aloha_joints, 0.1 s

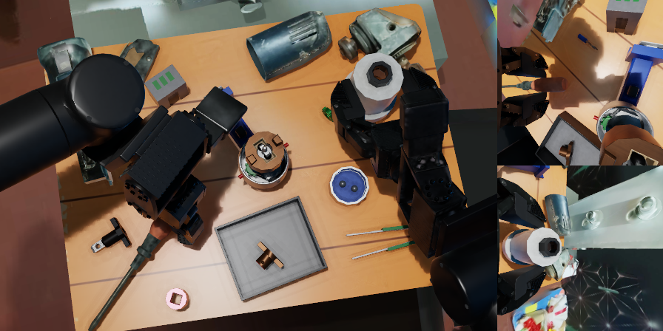R joints 0 -22 24 -106 -26 30 -15, 511 -121 79, 83 23 -51, 27 -96 0, 65. L joints -58 34 -84 -84 135 68 70, 300 149 38, -16 10 -98, -52 -85 0, 29. Camera 192 28 1016, 19 1 -98, 7 -100 0
[-1.006, 0.597, -1.458, -1.462, 2.357, 1.183, 1.217, 0.35, -0.008, -0.392, 0.424, -1.843, -0.461, 0.531, -0.263, 0.79]

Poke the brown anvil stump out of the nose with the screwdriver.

[-1.005, 0.571, -1.470, -1.411, 2.356, 1.189, 1.211, 0.18, -0.011, -0.379, 0.427, -1.808, -0.450, 0.506, -0.265, 0.63]
